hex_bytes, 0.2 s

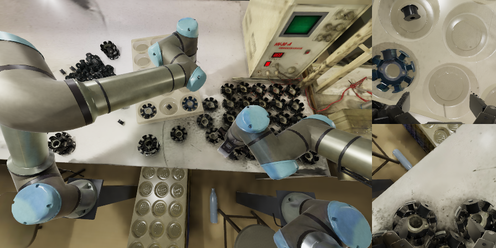R 175 676 158, 0 100 0, -73 0 69, 87. L -1 671 501, -1 100 0, -47 0 88, 87. Camera 745, -1 93 37, 100 1 0

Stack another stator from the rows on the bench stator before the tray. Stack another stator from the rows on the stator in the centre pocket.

7766B78908008008000006F457880F81180A7DC000
